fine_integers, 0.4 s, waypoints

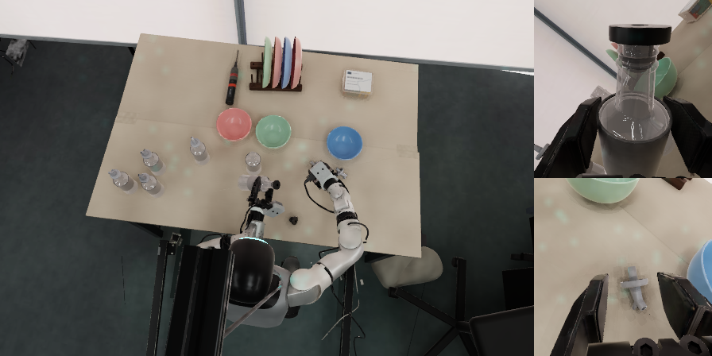R 426 -148 60, 68 50 -54, 69 -69 23, 42. L 329 18 126, 100 -7 7, 1 -64 -77, 53. Camera -32 -43 1367, 29 4 -96, 15 -99 0
42601,-14782,6014,-23493,-11471,-14142,4167,32865,1777,12616,-16194,8388,-17891,5285

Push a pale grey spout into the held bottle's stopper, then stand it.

43313,-15474,5390,-23882,-10871,-14484,4206,32482,1124,12650,-15795,7865,-18164,4232
